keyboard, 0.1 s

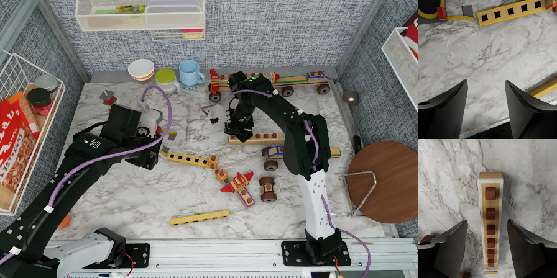R 105 795 527, -26 97 -2, -1 2 100, 53. L -194 667 363, 24 82 53, 91 0 -42, 49. Camera 859, -2 84 54, 100 2 0

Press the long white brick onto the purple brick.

R> a1 f5
